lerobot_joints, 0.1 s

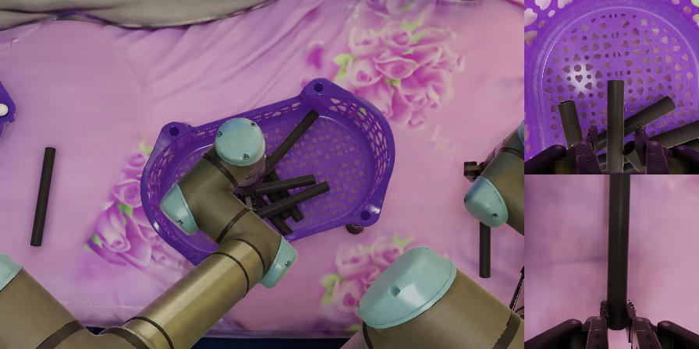R joints 54 -66 110 -135 -90 -35, 529 -444 43, 0 0 -100, 1 100 0, 19. L joints 52 -75 118 -134 -91 37, 472 33 68, 0 0 -100, 96 27 0, 42. Camera 150 -24 1433, 25 2 -97, 7 -100 0
{"right_j1.pos": 54.5, "right_j2.pos": -66.2, "right_j3.pos": 109.9, "right_j4.pos": -134.7, "right_j5.pos": -90.1, "right_j6.pos": -34.6, "right_grip.pos": 22, "left_j1.pos": 52.5, "left_j2.pos": -74.8, "left_j3.pos": 118.3, "left_j4.pos": -133.8, "left_j5.pos": -90.6, "left_j6.pos": 37.3, "left_grip.pos": 48}

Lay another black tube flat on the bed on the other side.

{"right_j1.pos": 54.5, "right_j2.pos": -64.3, "right_j3.pos": 110.5, "right_j4.pos": -136.9, "right_j5.pos": -90.1, "right_j6.pos": -34.6, "right_grip.pos": 0, "left_j1.pos": 52.5, "left_j2.pos": -72.4, "left_j3.pos": 119.4, "left_j4.pos": -137.4, "left_j5.pos": -90.6, "left_j6.pos": 37.3, "left_grip.pos": 48}
